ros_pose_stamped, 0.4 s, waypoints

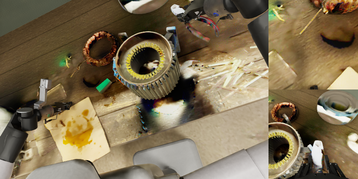R 515 -346 308, 62 39 -68, 54 -84 0, 29. L 479 310 10, 42 -21 -88, -45 -90 0, 2. Camera 73 -256 858, 38 22 -90, -21 -93 -31
right_pose: {position: {x: 0.5151, y: -0.3465, z: 0.3084}, orientation: {x: -0.880, y: -0.258, z: -0.383, w: 0.111}}
right_gripper: {position: 0.0289}
left_pose: {position: {x: 0.4790, y: 0.3096, z: 0.0098}, orientation: {x: 0.944, y: -0.222, z: 0.236, w: 0.054}}
left_gripper: {position: 0.0019}

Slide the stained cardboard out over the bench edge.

right_pose: {position: {x: 0.5151, y: -0.3464, z: 0.3086}, orientation: {x: -0.880, y: -0.258, z: -0.383, w: 0.110}}
right_gripper: {position: 0.0000}
left_pose: {position: {x: 0.4666, y: 0.3065, z: 0.0093}, orientation: {x: 0.945, y: -0.224, z: 0.234, w: 0.055}}
left_gripper: {position: 0.0030}
